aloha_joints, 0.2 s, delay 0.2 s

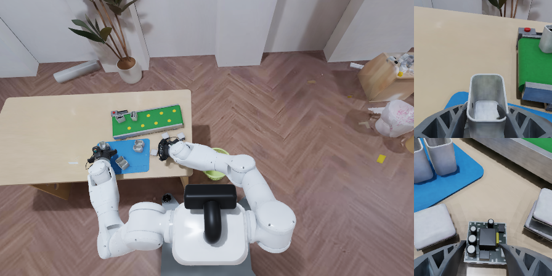R joints -34 -98 -4 -53 71 27 -15, 469 261 22, 43 56 -71, 81 -58 4, 37. L joints 103 -54 -113 -84 -38 26 0, 449 583 76, 80 33 -50, 38 -92 1, 30. Camera -83 3 1227, 46 1 -89, 0 -100 -1
[1.790, -0.947, -1.967, -1.463, -0.665, 0.456, 0.007, 0.35, -0.586, -1.716, -0.072, -0.933, 1.233, 0.468, -0.258, 0.43]

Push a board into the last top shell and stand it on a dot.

[1.873, -0.823, -1.992, -1.452, -0.683, 0.418, -0.238, 0.27, -0.235, -1.591, -0.324, -1.268, 0.915, 0.531, -0.024, 0.35]
